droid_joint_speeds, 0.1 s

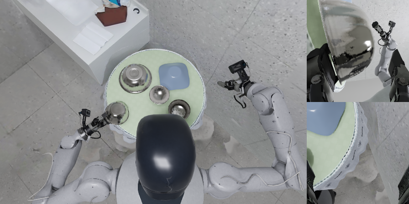R joints -13 -2 40 -109 6 -5 56, 483 -355 233, 70 36 -62, 45 -89 0, 120. L joints -59 36 80 -102 -58 -31 -51, 330 282 65, 60 -79 10, -8 7 99, 75. Camera 43 14 1142, 32 1 -95, 0 -100 -1

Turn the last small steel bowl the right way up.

[0.00, 0.00, 0.00, 0.00, 0.00, 0.00, 0.00, 0.00, 0.06, -0.11, -0.15, -0.39, 0.07, 0.27, 0.37, 0.62]
